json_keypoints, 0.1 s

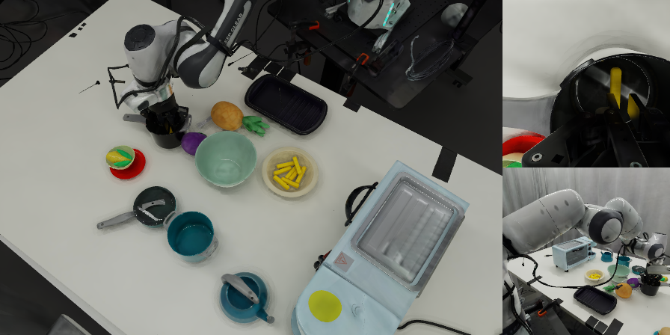R 752 -108 44, 0 0 -100, -70 71 0, 18. Camera 995 513 981, -31 -34 -89, -74 67 1
{"arm": {"points": [751.8, -107.9, 164.4, 765.5, -121.2, 44.4, 738.9, -94.4, 44.3]}}

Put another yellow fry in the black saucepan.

{"arm": {"points": [745.0, -106.4, 218.6, 758.3, -120.0, 98.6, 731.7, -92.9, 98.6]}}
